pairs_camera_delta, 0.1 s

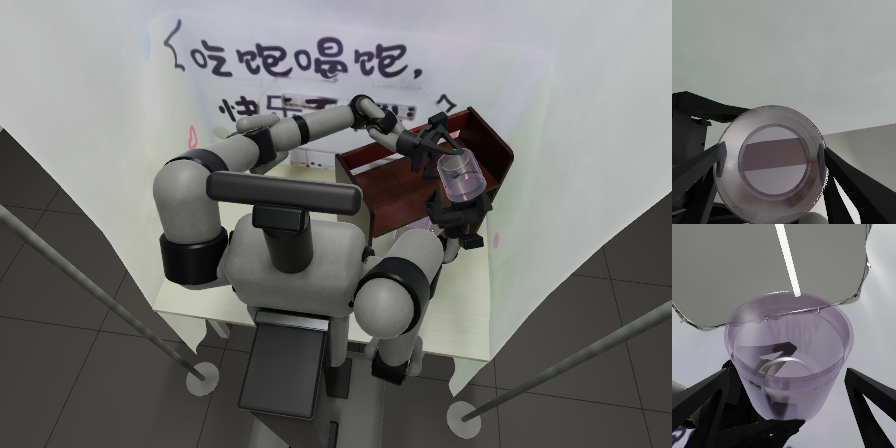R 267 -86 884, -14 -76 -63, 98 -18 0, 89. L 259 -131 883, 81 44 -39, -13 -52 -84, 73. Camera 1112, 0 -54 -84

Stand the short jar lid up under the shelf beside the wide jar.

R: position x=-1 y=-7 z=-7 rotation rx=-0.2 ry=+1.7 rz=-1.0 grip=+1 | L: position x=+0 y=+3 z=+1 rotation rx=+0.2 ry=-0.3 rz=+0.3 grip=-13
